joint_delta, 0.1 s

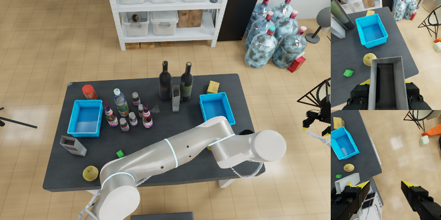R joints 68 19 -35 99 -52 -34 41, 428 -635 406, 0 0 -100, -34 -94 0, 69. L joints -49 -85 -9 51 47 13 -55, 419 -377 214, 33 -7 -94, -25 -97 -1, 39. Camera 95 -17 1204, 50 -2 -87, -4 -100 0

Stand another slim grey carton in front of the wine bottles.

R500500500500500500500501 L530540509500498493548493
